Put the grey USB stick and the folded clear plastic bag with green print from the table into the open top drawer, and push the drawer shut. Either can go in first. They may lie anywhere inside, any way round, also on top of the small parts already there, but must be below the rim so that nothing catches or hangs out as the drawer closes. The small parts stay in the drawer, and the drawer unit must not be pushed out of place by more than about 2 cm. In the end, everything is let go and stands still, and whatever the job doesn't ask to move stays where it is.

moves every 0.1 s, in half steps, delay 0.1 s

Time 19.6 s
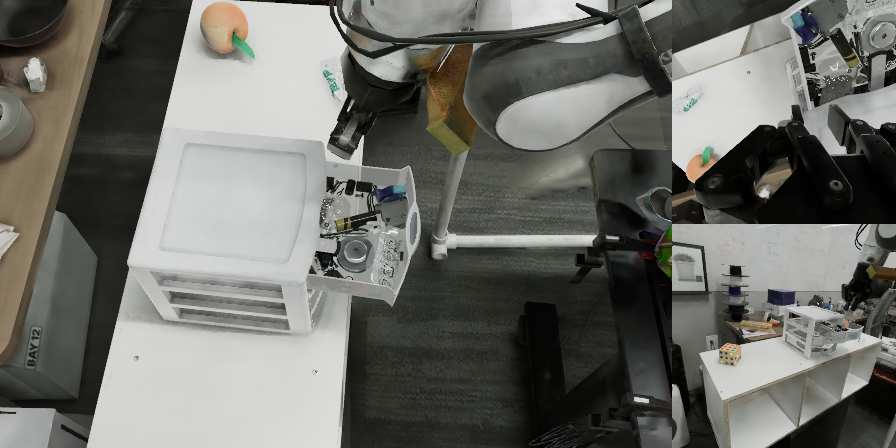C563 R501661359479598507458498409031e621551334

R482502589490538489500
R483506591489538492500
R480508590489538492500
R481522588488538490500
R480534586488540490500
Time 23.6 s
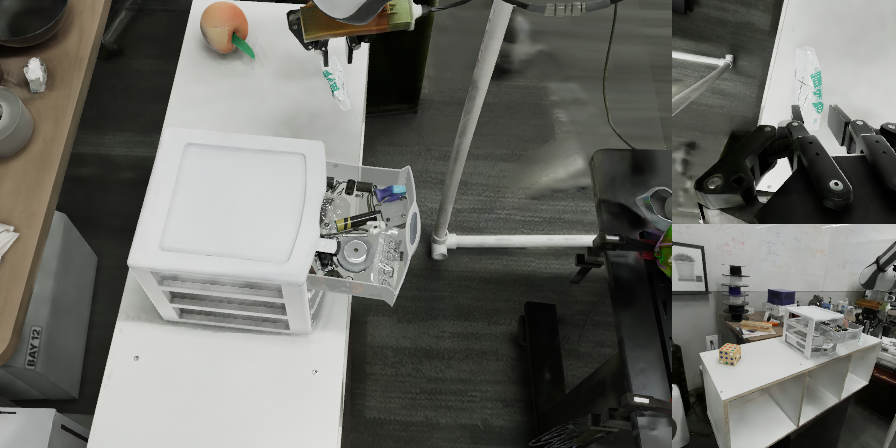C563 R498699418500600500401500483031e584581354

R504498498
R504498498
R504498498
R504498498
R504498498
R503498496
R503498496
R503498496
R503498496
R504498498
R504498498
R503518496500496500530
R502534495500494500530
R500544496500494500528
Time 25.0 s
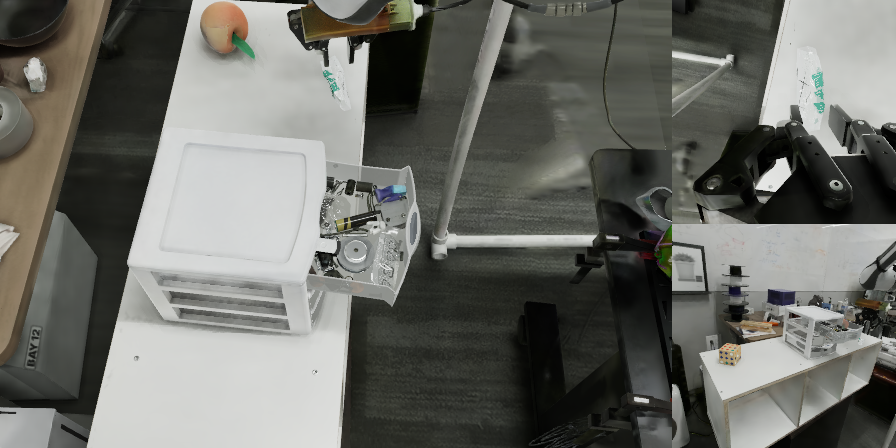C563 R499700418500600499401500483037e584581354

R493548499501492502520
R487548502502492504511
R485544505502492504500
R483540506502492504500
R484536508501492506500
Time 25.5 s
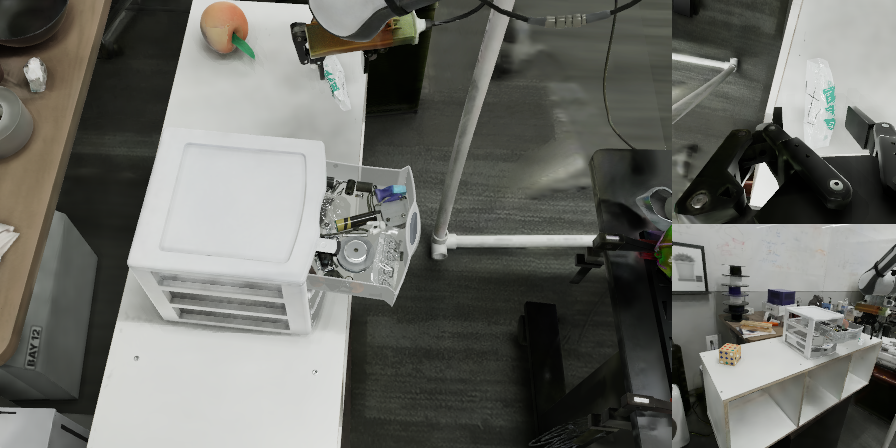C563 R501705416502600499402502482062e583583354

R482534509501492506500
R482534509501492506500
R482532509503494505500
R482526509503494505500
R483522511500494504500
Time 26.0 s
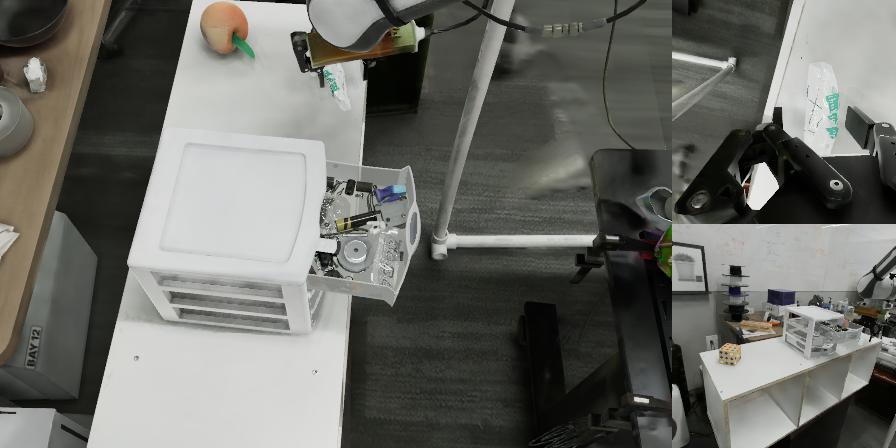C563 R500709416502600499402502480062e582584354

R485518510500494504500
R483514511500494504500
R483514511500496504500
R483514511500496504500
R486514512
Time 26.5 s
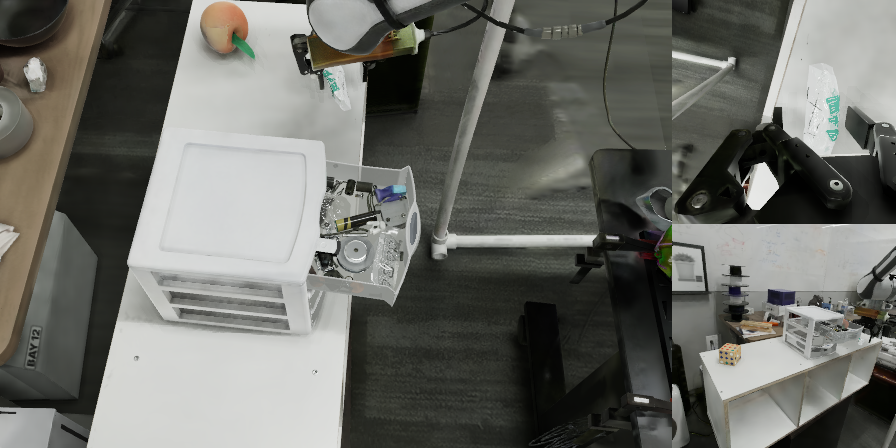C563 R500709416502600499402501479062e582585354

R487512511
R490508507
R493502504
R496498500
R499496498
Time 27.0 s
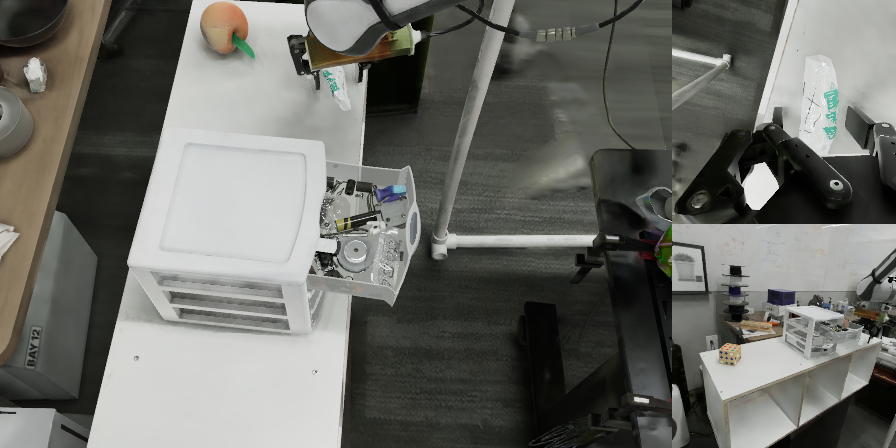C563 R498711418500600499402500478062e581587356

hold
R504498498
R504498498
R504498498
R504498498
R504498498
R504498498
R504498498
R504498498
R504498498
R504498498
R504498498
R504498498
R504498498500500500460
R504498498500500500460
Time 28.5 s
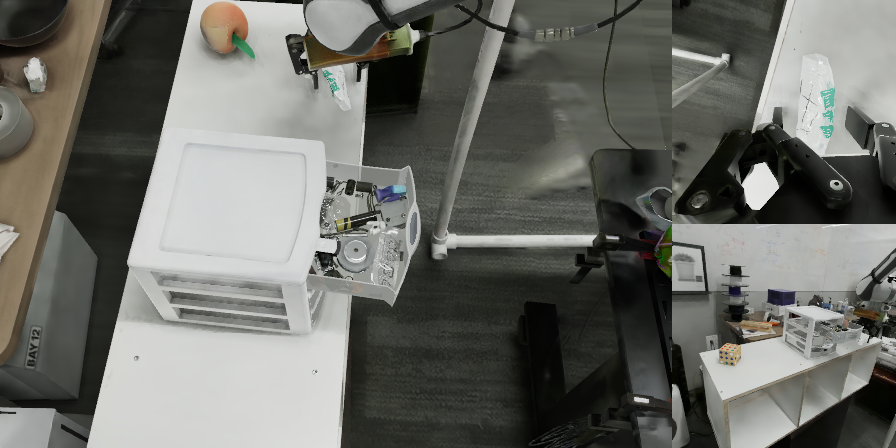C563 R498711418500600499402500478062e581587356

R504498498500500500460
R504498498500500500460
R504498498500500500460
R504498498500500500467
R502498499500500500474
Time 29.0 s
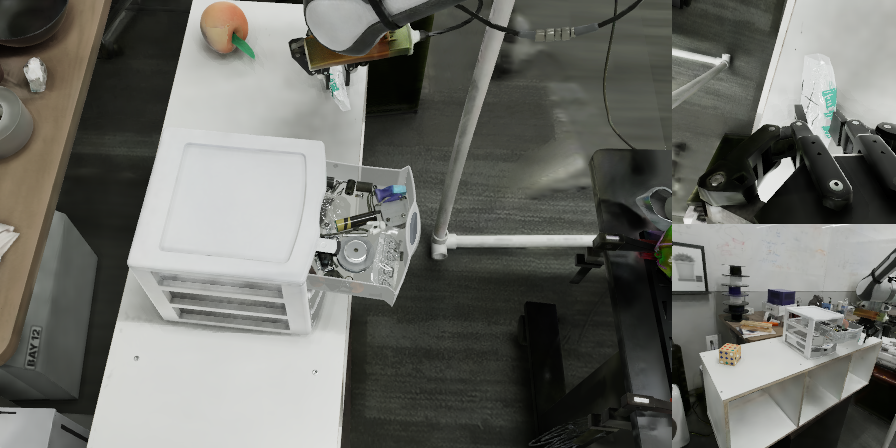C563 R498711417500600499402500478026e581587355

R502498499500500500474
R500500500502500499474
hold
hold
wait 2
R500456487500502500490
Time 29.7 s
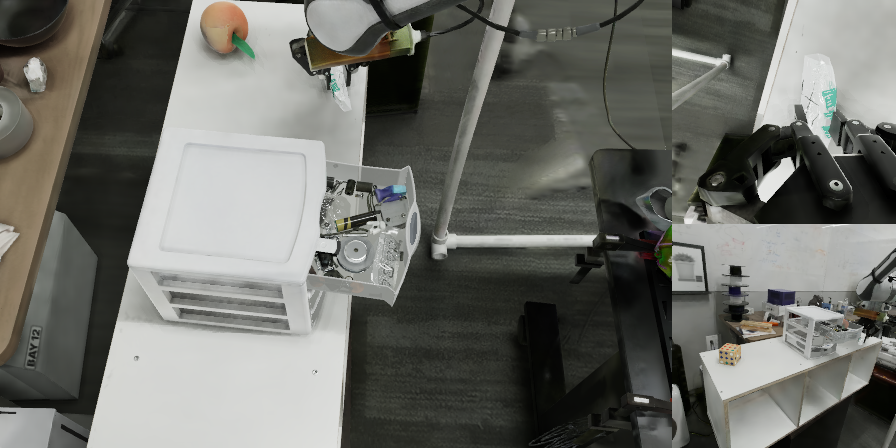C563 R498711417500600499403500478026e582586355

R502410472500504500490
R505376444500508500490
R511356419500512500490
R519354403499514498490
R527360397501514497490
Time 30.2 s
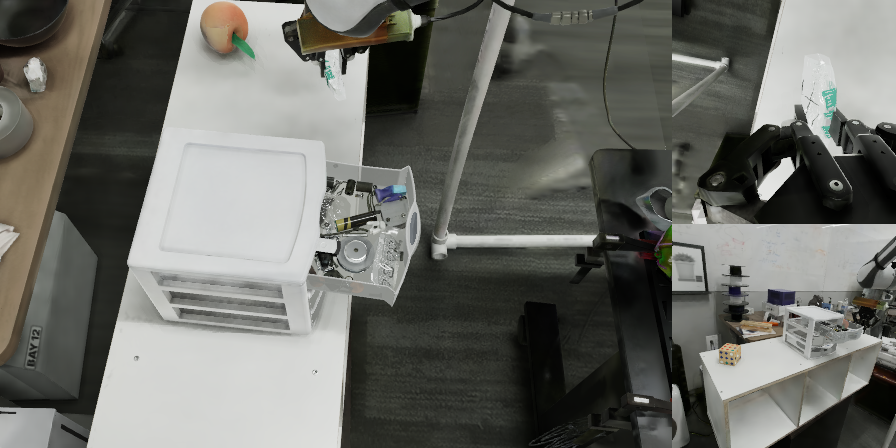C563 R496695410498600499402498481026e586577350

R531366400501514497490
R530370403501516497490
R528376403501516497490
R525378403503516496490
R524406405503514496490
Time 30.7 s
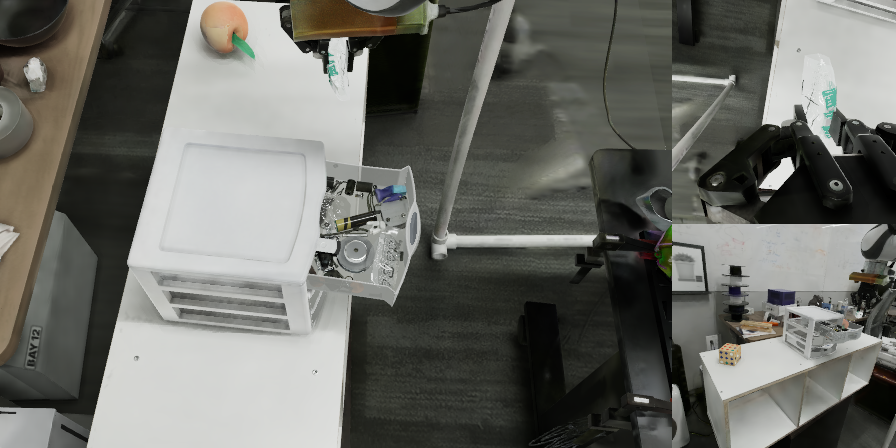C563 R498670390499600498400498490026e599563340

R522434409504512498490
R520456414504512498490
R517476440504510498490
R514486437504508498490
R513492431504508498490
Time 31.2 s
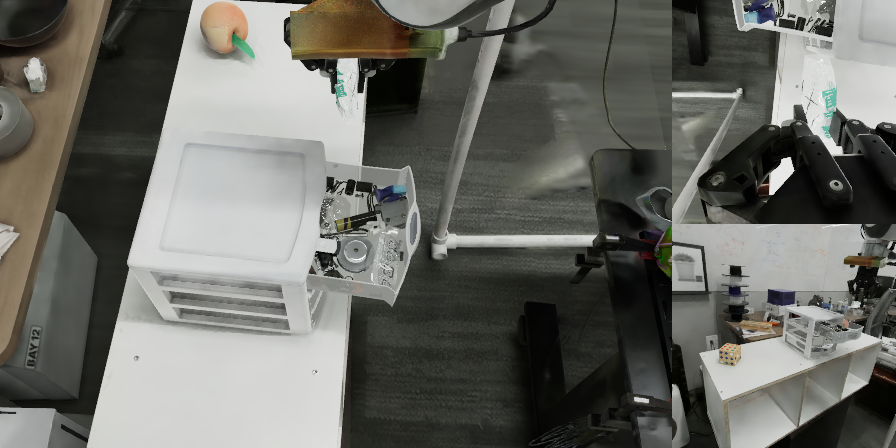C563 R501658373499600498400499497026e609556335

R511494419504510498490
R506494432504508500490
R506496432504508500490
R508498431505508502490
R511502423505510502490
